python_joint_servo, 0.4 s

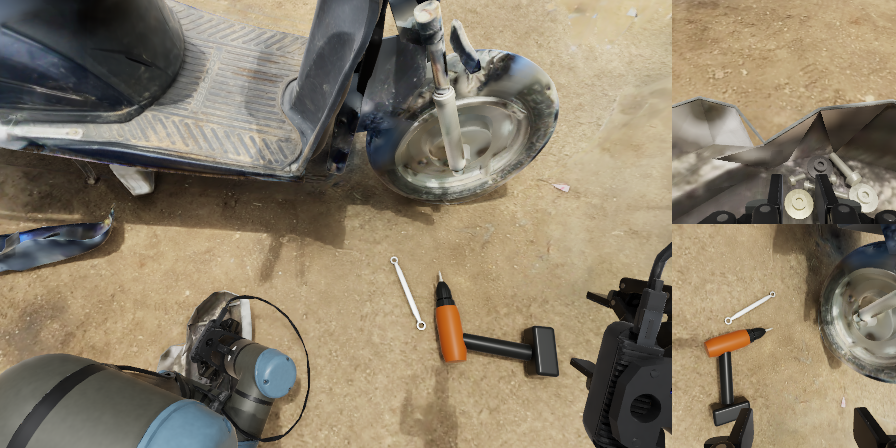R joints -71 -54 -111 -78 80 -64, 378 -354 587, 49 1 -87, 86 -16 48, 69. L joints -108 -136 -133 2 137 -84, 425 227 58, 28 69 -67, 92 -38 -1, 24. Camera 304 -87 1008, 41 1 -91, 3 -100 0
right.servo_j([-1.231, -0.945, -1.938, -1.368, 1.402, -1.114])
right.gripper.move(0.069)
left.servo_j([-1.883, -2.378, -2.313, 0.035, 2.384, -1.472])
left.gripper.move(0.024)

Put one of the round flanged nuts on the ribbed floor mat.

right.gripper.move(0.068)
left.servo_j([-1.883, -2.394, -2.310, 0.050, 2.384, -1.472])
left.gripper.move(0.025)
